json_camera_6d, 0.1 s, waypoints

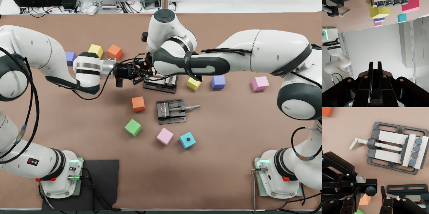R -46 -169 951, -16 35 92, 99 5 16, 38. L -50 -166 975, 99 7 15, 4 -98 20, 10. Camera 1035, -1 -36 -93
{"right": {"position": [-0.046, -0.169, 0.951], "rotation": [-0.014, -0.934, 0.357, 0.986, 0.046, 0.159], "gripper": 0.038}, "left": {"position": [-0.050, -0.166, 0.975], "rotation": [-0.162, 0.192, 0.968, 0.037, -0.979, 0.201], "gripper": 0.010}}

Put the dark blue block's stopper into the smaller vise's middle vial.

{"right": {"position": [-0.046, -0.168, 0.950], "rotation": [-0.021, -0.933, 0.359, 0.986, 0.041, 0.164], "gripper": 0.036}, "left": {"position": [-0.050, -0.166, 0.975], "rotation": [-0.167, 0.182, 0.969, 0.033, -0.981, 0.190], "gripper": 0.010}}
